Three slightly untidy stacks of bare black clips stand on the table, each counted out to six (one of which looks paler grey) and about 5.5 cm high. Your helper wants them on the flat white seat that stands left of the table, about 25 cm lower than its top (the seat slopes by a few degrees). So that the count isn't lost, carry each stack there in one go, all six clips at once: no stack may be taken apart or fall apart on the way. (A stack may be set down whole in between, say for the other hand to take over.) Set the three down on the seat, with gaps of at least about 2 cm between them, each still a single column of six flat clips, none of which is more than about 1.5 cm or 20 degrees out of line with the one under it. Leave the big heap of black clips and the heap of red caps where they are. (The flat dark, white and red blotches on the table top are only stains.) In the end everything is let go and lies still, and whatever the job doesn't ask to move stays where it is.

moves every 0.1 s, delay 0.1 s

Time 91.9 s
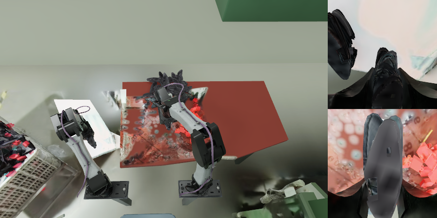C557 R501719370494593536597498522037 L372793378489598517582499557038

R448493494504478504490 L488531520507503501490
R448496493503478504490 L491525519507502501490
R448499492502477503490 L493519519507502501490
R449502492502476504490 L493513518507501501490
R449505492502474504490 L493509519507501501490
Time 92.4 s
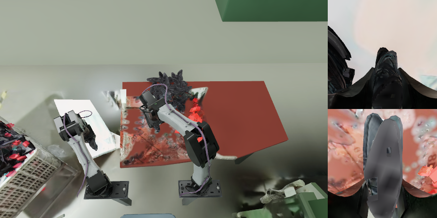C557 R485719367485593534589498546037 L372804378490598518583499556038

R454513492502477504490 L493505519506501501490
R457518494503479504490 L494501517506501500490
R464525497503486505490 L495500516506501500490
R470527499503491505490 L497500513505501500490
R478522500503495505490 L497500513505501500490
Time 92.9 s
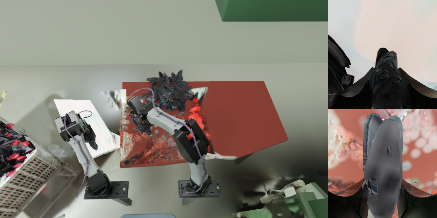C557 R472727364477593530577498564037 L371805380489598519583499556038

R485523498502497504490 L497500513505501500490
R488522498501497503490 L497500512504501500490
R489522498501498503490 L498500509504501500490
R490520497501498503490 L499501506
R492518496501498503490 L499501503
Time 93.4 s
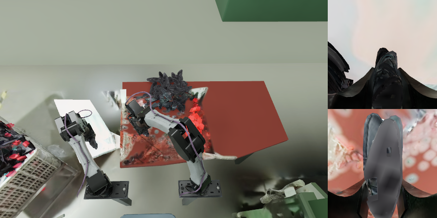C557 R470734365477592530577498564037 L370805382489597522583497555038

R492515496501498503490 L499501503
R492514497501498503490 L499501503
R492515496500498503490 L499501503
R493516495500498502490 L499501503
R494516495 L499501503
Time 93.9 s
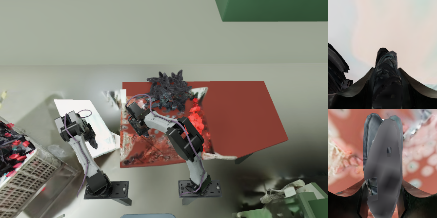C557 R470737365476592531576498564037 L370805382490597522583496555038

R494513495 L499501503
R494510494500498502490 L499500503
R494507495500498502490 L499501502
R494507494500498502490 L499501502
R495507494500498502490 L499500502
